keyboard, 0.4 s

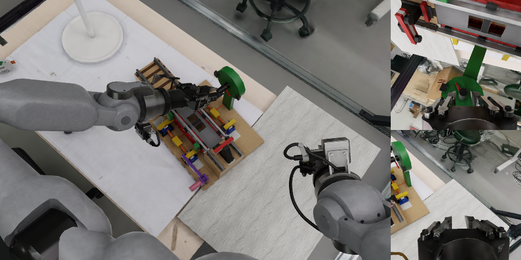R 272 770 265, 13 78 61, 98 -21 6, 24. L 60 853 456, 79 46 40, -58 38 72, 28. Camera 1016, 0 93 37, 100 0 0

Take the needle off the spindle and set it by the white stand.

L> d3 f2 w1 x1
